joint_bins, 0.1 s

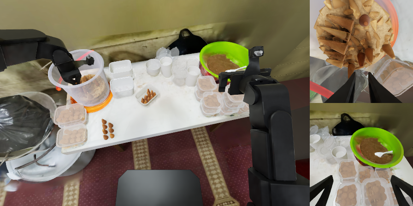R joints -1 10 -3 -116 -4 2 59, 548 -258 249, 85 -6 -52, 1 -99 12, 99. L joints 74 -41 -109 50 71 -39 -55, 612 384 132, -6 10 -99, -83 -56 0, 21. Torso joints 0. Base. Camera 218 25 623, 50 0 -87, 0 -100 0

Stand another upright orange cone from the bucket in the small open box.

128 128 128 128 128 128 128 253 127 129 128 126 126 128 131 58 128 128 128 128
